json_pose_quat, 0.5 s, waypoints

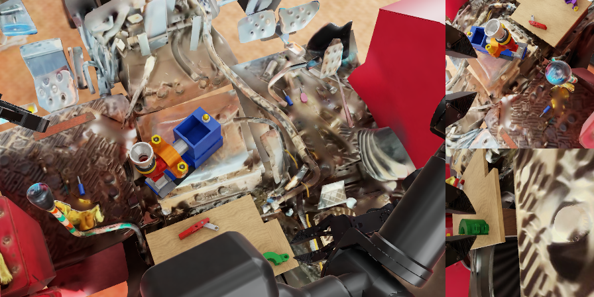R 156 -255 122, 17 71 -68, -98 21 -2, 29. L 523 185 446, 7 -41 -91, 77 60 -22, 48. Camera 7 4 1167, 41 -16 -90, -38 -93 0
{"right": {"position": [0.156, -0.255, 0.122], "rotation": [0.315, -0.577, 0.713, 0.244], "gripper": 0.029}, "left": {"position": [0.523, 0.185, 0.446], "rotation": [0.120, 0.412, 0.886, -0.178], "gripper": 0.048}}

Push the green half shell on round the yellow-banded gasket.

{"right": {"position": [0.148, -0.263, 0.114], "rotation": [0.301, -0.584, 0.714, 0.243], "gripper": 0.028}}
